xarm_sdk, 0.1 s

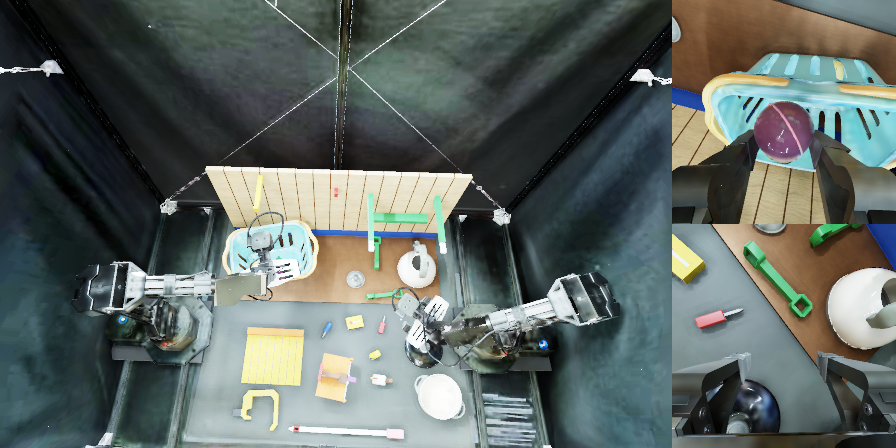R 56 -242 78, 46 23 -86, 76 -59 25, 64. L 138 157 188, 48 -6 -88, -20 96 -17, 38. Camera -216 12 1228, 44 -1 -90, 2 -100 2
right.set_servo_cartesian([55.7, -242.2, 77.8, 163.5, -26.5, 59.6])
right.set_gripper_position(850)
left.set_servo_cartesian([137.6, 157.3, 188.3, -168.8, 26.6, -163.2])
left.set_gripper_position(512)

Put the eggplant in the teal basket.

right.set_servo_cartesian([55.8, -242.3, 77.8, 163.5, -26.5, 59.5])
left.set_servo_cartesian([180.5, 153.7, 195.0, -165.1, 25.5, -161.5])
left.set_gripper_position(0)
